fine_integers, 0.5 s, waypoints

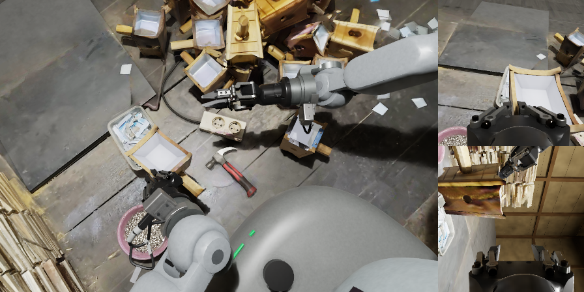R 468 -175 298, 66 75 2, -3 0 100, 54. L 459 32 253, 67 -8 -74, -1 -100 10, 9. Camera 262 9 1012, 15 -17 -97, -74 -68 0
46755,-17489,29838,6427,17864,18043,5431,45912,3249,25336,28449,456,10963,879

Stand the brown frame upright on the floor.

46755,-17488,29843,6413,17861,18048,5484,41626,4513,19372,27911,-1858,10526,0
